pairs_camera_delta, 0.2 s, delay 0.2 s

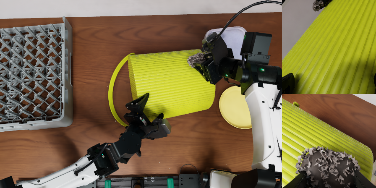R 193 -104 703, -51 -28 81, 75 -60 27, 44. L 41 42 695, 53 -70 48, 51 72 47, 90. Camera 885, 0 -32 -95

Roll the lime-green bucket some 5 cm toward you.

R: position x=-59 y=+15 z=-3 rotation rx=-1.5 ry=-1.2 rz=-3.9 grip=-7 | L: position x=-3 y=+1 z=+6 rotation rx=-0.3 ry=-1.6 rz=-0.6 grip=+1
